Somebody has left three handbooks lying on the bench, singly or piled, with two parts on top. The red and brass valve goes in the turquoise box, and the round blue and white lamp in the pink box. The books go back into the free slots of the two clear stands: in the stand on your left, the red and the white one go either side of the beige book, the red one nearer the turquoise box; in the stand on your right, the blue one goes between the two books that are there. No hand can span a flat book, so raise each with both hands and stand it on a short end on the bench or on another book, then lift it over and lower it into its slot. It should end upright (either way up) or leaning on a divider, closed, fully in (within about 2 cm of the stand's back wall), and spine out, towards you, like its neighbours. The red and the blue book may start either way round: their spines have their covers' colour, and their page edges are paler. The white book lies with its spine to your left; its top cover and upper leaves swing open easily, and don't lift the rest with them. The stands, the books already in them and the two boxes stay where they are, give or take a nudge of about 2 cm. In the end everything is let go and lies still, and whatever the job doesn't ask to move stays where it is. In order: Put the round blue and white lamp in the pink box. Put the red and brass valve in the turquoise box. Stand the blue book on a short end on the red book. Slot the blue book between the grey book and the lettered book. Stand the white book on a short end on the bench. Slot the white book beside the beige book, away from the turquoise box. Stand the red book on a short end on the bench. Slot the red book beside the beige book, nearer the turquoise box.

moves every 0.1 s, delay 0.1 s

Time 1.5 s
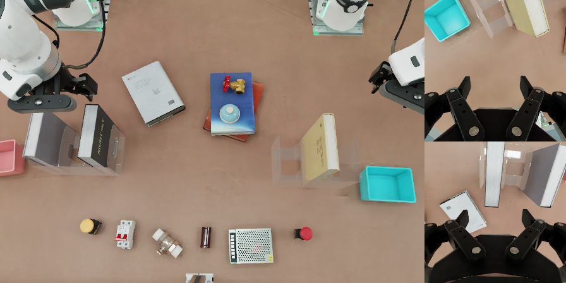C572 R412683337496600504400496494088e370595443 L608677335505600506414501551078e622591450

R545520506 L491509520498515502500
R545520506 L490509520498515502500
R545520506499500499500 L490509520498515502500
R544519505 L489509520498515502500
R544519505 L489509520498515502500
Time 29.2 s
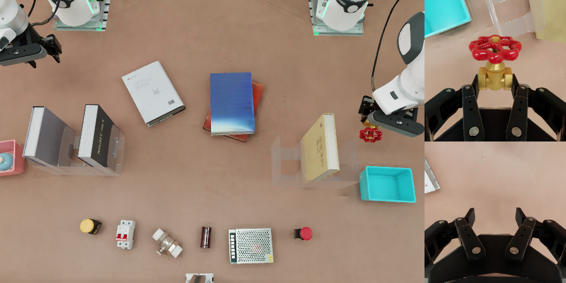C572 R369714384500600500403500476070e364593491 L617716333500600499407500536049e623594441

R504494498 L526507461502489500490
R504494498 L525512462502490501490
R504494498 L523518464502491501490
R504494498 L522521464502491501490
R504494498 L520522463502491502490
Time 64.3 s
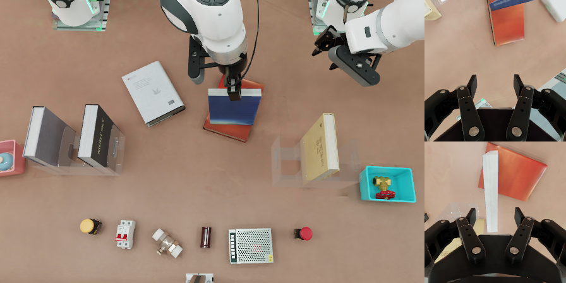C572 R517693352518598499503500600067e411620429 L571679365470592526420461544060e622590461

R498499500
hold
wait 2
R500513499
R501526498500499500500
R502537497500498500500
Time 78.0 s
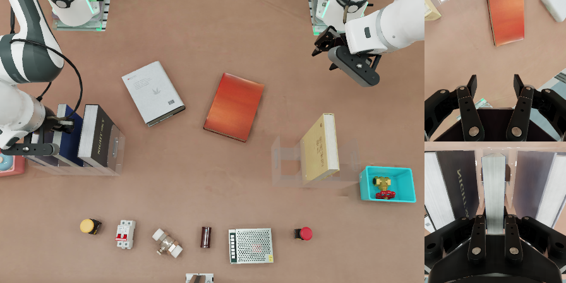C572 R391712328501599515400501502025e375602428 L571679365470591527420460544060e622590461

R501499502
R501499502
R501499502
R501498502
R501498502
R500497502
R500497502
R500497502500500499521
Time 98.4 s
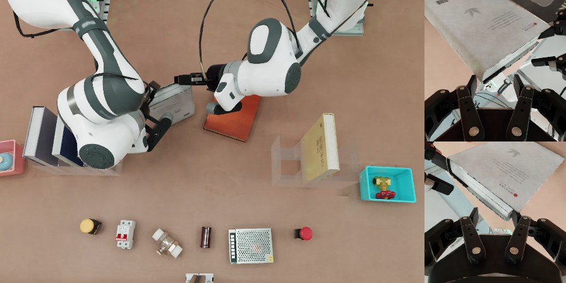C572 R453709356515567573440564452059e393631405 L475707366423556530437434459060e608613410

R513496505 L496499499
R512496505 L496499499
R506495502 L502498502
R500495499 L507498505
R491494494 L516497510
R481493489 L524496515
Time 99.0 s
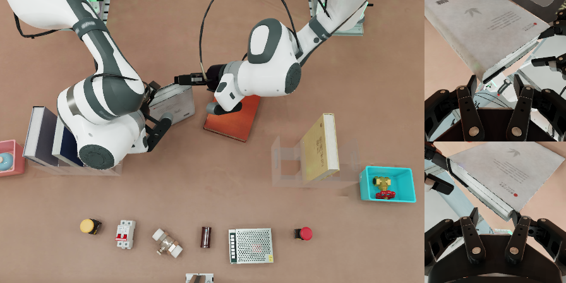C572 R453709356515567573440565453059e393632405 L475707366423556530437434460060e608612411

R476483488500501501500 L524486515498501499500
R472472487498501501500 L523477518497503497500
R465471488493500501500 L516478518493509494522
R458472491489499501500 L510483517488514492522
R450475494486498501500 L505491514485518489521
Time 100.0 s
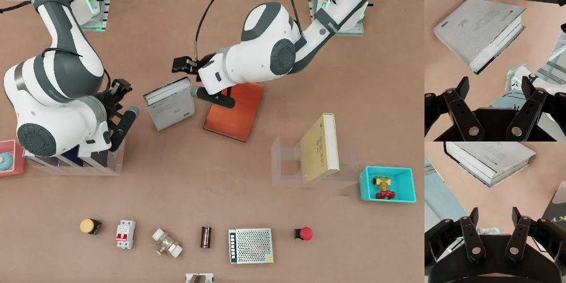C572 R435698348518578560444559441059e384617413 L477697365439573531424435502082e605609416

R436487505483498502500 L492506502485519490500
R436489505483498502500 L491509501486519490500
R436491505483497502500 L490511500486519490500
R438492505484497502500 L490512500486519491500
R449493507488498503500 L492511501491514493500
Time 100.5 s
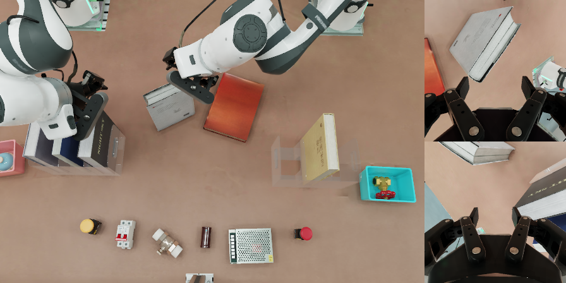C572 R419695346519587545446548430059e377604425 L474696363455586524421449535082e599611417

R462495508492499503500 L492510501491515493500
R472496508495499504500 L494511500489517492500
R478498506496498504500 L493510499486519491500
R479499504496498504500 L491510500485520491500
R480499503496498504500 L490509500485521490500
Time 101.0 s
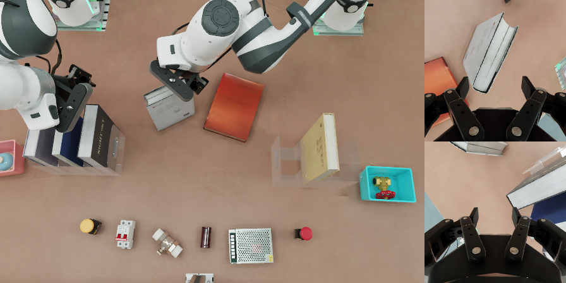C572 R413693347520590540447544428059e373600432 L471698361466593516427464558082e592614416

R480498503496499504500 L490510500484521490500
R480497503497499504500 L490510498484521490500
R480497504497499504500 L491510498485520491500
R480496504497499504500 L494509500490515492500
R480496504497499504500 L496509500491513493500
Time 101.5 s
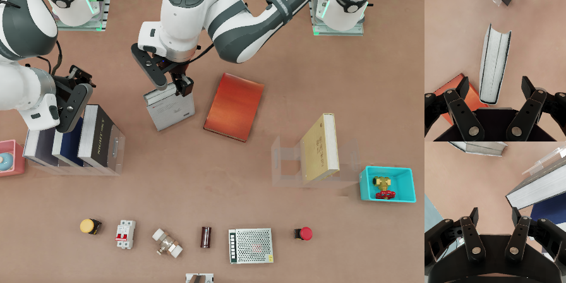C572 R413694347520590539447544427059e373600432 L466700359478598500442486580082e586617418

R480496504497499504500 L497510500491513492500
R480496504497499504500 L499510501493511493500
R483496504497499503500 L499511503496507495500
R488497503498499502500 L500513504499504496500
R494498502 L501512503500502497500
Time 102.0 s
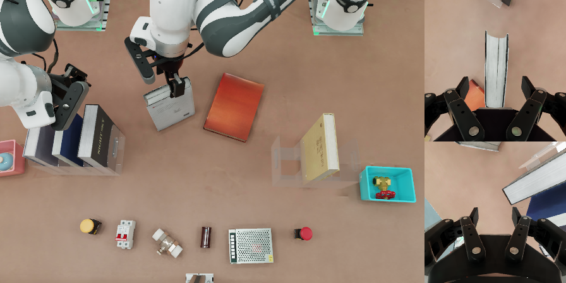C572 R409693348517591538446541426059e372599433 L464701358483598492452498588082e582619419

R497500501 L502510503
R499502499 L501508504
R499502499 L501506505
R499502499 L500505505
R499502499 L500505505
R499502498 L501505505
R499501498 L501506505
R499501498 L501506506
R499501498 L501506506
R499501498 L501506506
R499501498 L501506506
L501506505
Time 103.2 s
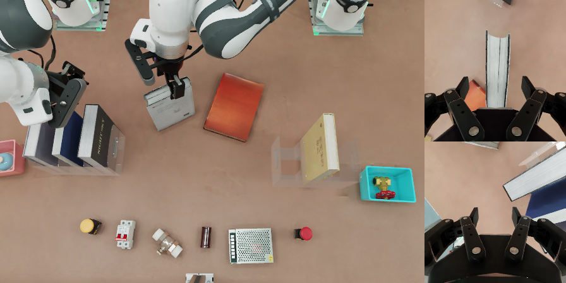C572 R408693348517591537446540426059e372598435 L464702357483598492452499588082e582620419

L501506505
L502505504
L502503502
L503502502
L503501501
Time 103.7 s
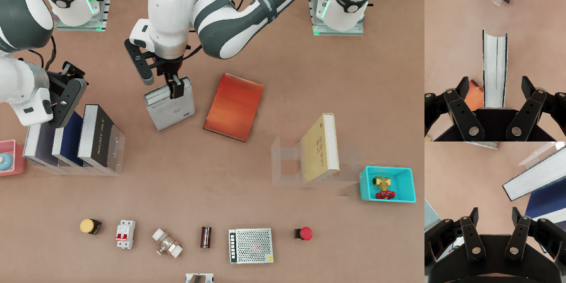C572 R408693348516591537447540425059e372598435 L464704358484598492453499588082e581620419

L502501502
L502501502
L502501502
L502501502
L502501502
L502501501
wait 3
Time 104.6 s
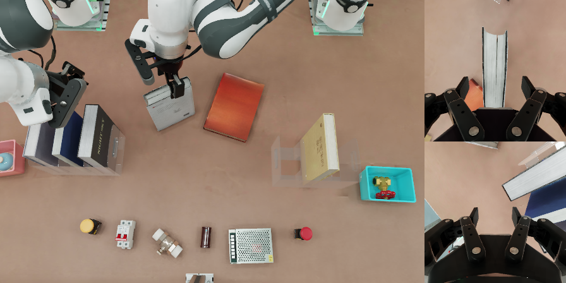C572 R408693348516591537447540425059e372598435 L465704359485599493453499588082e581620418

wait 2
L498513499
L496525497500501500500
L494536496
L490541495500502501500
L490534496
L491524497
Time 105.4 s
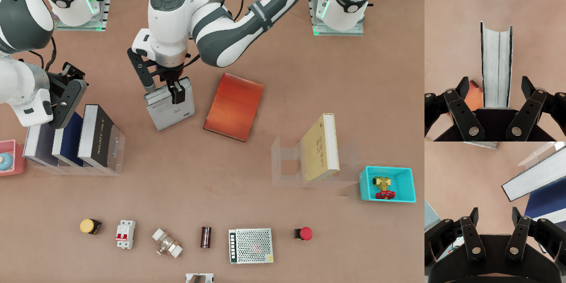C572 R408693348516591537447540425059e372598435 L465713358487599493454500589082e580623417

L493511497
L495501497
L496497497499500502460
L496496498499500502460
L497498498499500502460
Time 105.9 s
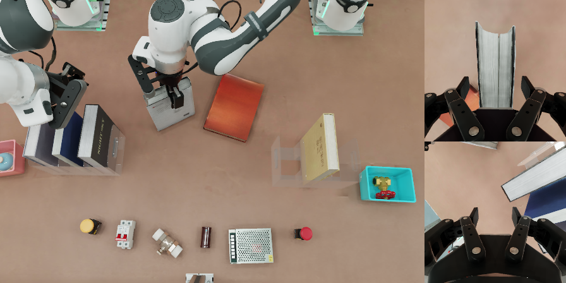C572 R408693348516591537447540425059e372598434 L464718357487599494455500589073e578626416

L497499499500500502460
L497499499500500502460
L498499499500500501460
L498499499500500501460
L498499499500500501460
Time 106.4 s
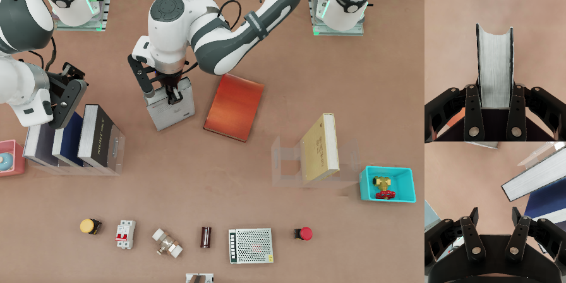C572 R408693348516591537447540425059e372598434 L463718357487599494455500589041e578626416

L498499499
L498499499
L498499499
L498499499
L500485501
L502471502
L513462504500496501490
L523454508500492501490
L536451512500489501490
L547451517501486501490
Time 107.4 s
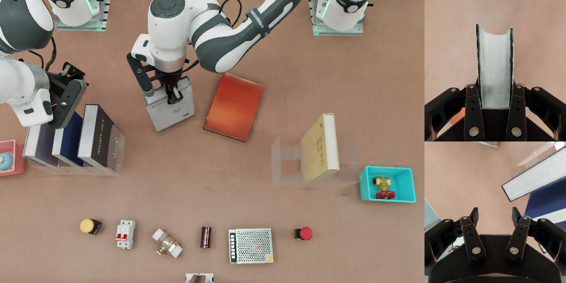C572 R408693348516591537447540425059e372598434 L464713356486599492453500588041e579624417

L558460521501484500490
L564469523501483500490
L565479523501482501490
L565485522501481501490
L565489520500481502490
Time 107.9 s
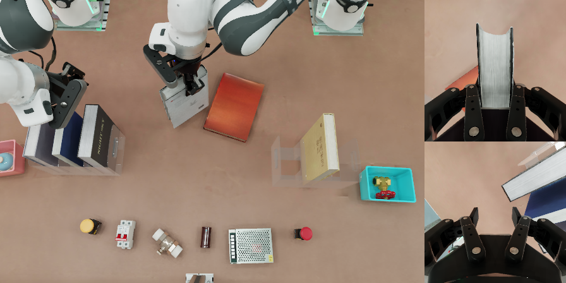C572 R408693348516591537447540425059e372598434 L479704357488599491440500580041e589611423

L564489518500481502490
L564489516499480502490
L565488514499480501490
L565487512499480501490
L564487510498480502490
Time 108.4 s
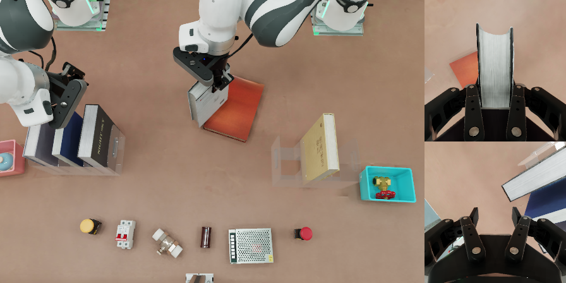C572 R408693348516591537447540425059e372598434 L497705359491599490426500567041e598602431

L564487508498480502490
L564487507498480502490
L564488506498479502490
L563488505498479502490
L563488504498479502490
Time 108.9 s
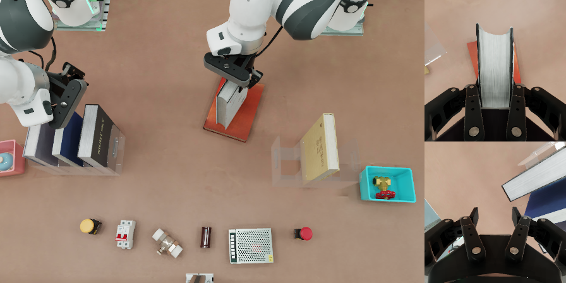C572 R408693348516591537447540425059e372598434 L516704358493599488414501551041e605596440

L562488503498480502490
L561488502498480502490
L560488501497480503490
L560490500497479503490
L559492500497479503490
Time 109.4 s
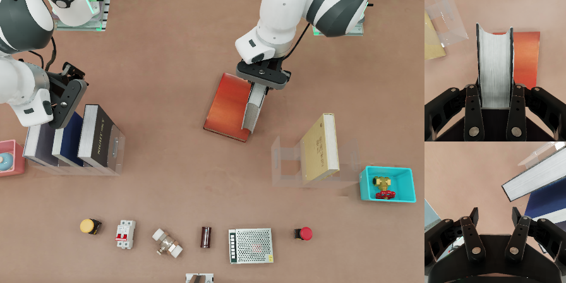C572 R408693348516591537447540425059e372598434 L534704355497599487406501533041e611593447

L555497500497481502490
L548501501498483502490
L540503502498486502490
L528500505498489502490
L524499505497490503490
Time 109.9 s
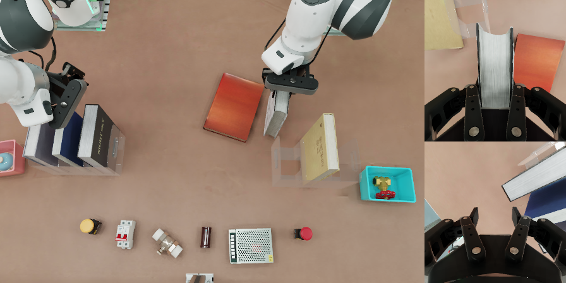C572 R408693348516591537447540425059e372598434 L549707351499599486402502518041e614592450

L521497505497491502490
L521497505497491502490
L522496505497491502490
L522496504497492502490
L521496504497492502490
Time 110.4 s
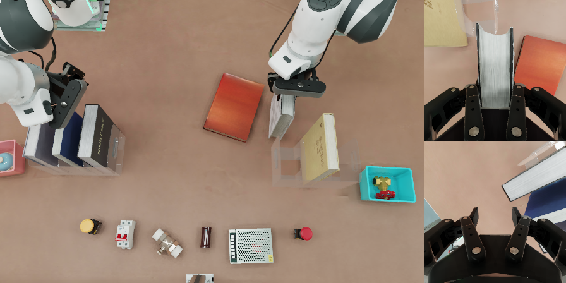C572 R408693348516591537447540425059e372598434 L553710350499599486401501513041e614592450

L521495504497492501490
L520495504497492501490
L517494505497493501490
L515493505497494501490
L513492505497495501490
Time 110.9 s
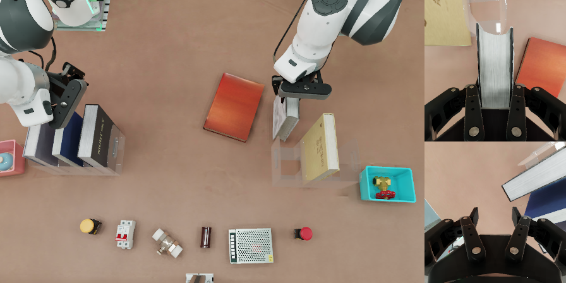C572 R408693348516591537447540425059e372598434 L556711350499599486400501509041e614592449

L512492505497495501490
L512492505497495501490
L512492506497495501490
L512492506497495501490
L512492506497495501490
L512492505497495501490
L512491505497495501490
L512491506497496501490
L511490506497497501490
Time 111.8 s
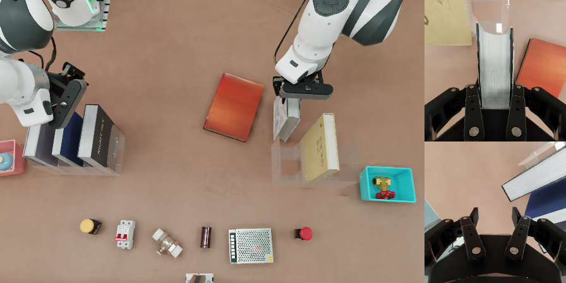C572 R408693348516591537447540425059e372598434 L557712349499599486400500507041e614592449

L510490506497497501490
L509490506497497501490
L509490506498497501490
L509490506498497501490
L509490506498497501490
L509489500499497500490
L509487493500497500490
L508487479
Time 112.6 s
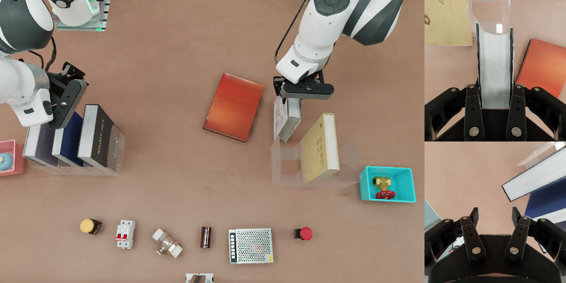C572 R408693348516591537447540425059e372598434 L557711349499599485400500507041e615592449

L506487467
L504490456
L502495450
L501499447
L501501446
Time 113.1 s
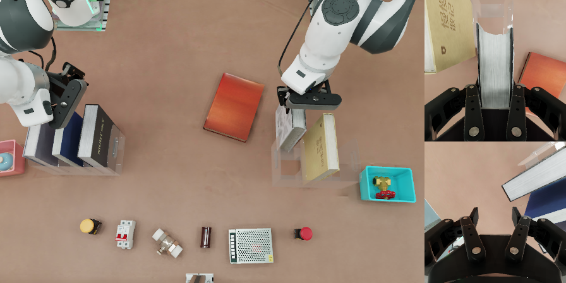C572 R408693348516591537447540425059e372598434 L558708338498599484400499504041e614594444

L500500446
L500499447
L501497461
L501496465
L502495469
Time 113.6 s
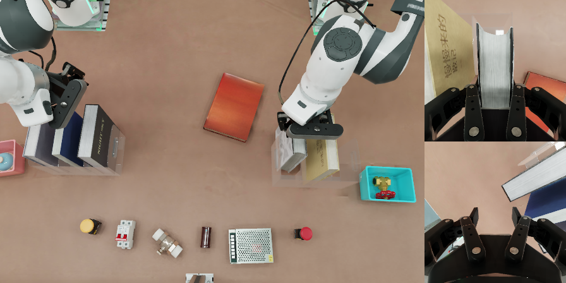C572 R408693348516591537447540425059e372598434 L557710321498599485400499504041e612599429

L503494471
L503494477
L504500484
L504504490
L504507495
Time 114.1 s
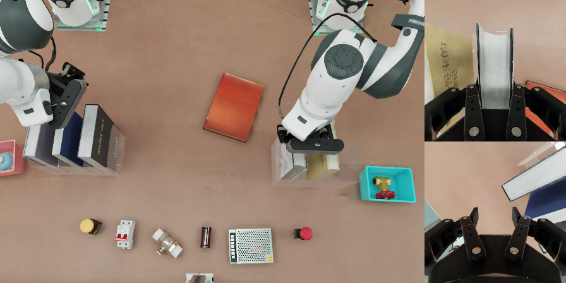C572 R408693348516591537447540425059e372598434 L557710313498599485400499504041e611603423

L504507496
L504503495
L503502496
L503501497
L503502499
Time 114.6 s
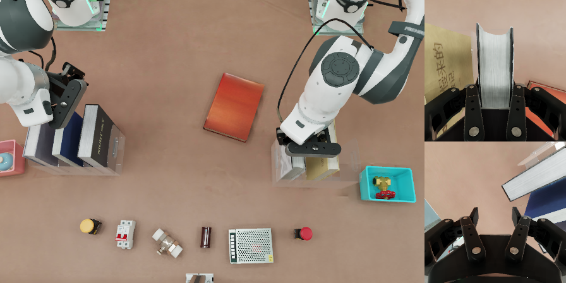C572 R408693348516591537447540425059e372598434 L557714314499599487400500504041e611604421

L503501499
L503500499
L503499500
L503498500
L504497500
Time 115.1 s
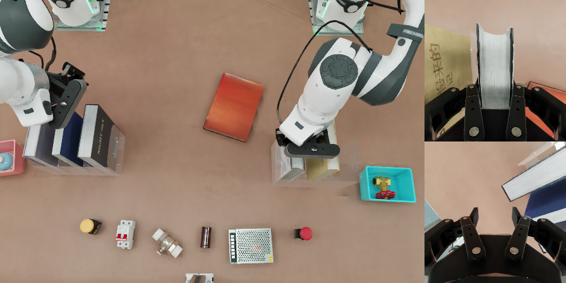C572 R408693348516591537447540425059e372598434 L557715313499599487400499505041e610604420

L504497500
L504497500
L504497500
L504497500
L503497500
L503497501
L503497502
L503497502
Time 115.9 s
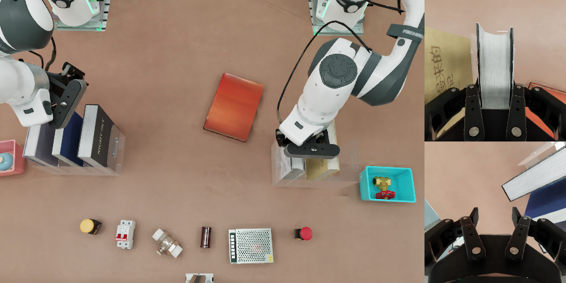C572 R408693348516591537447540425059e372598434 L557715313499599486400500505041e611604420

L503497502
L503497502499499500516
L503497502499499500516
L503497502499499500516
L503497504500499499511
L504501506
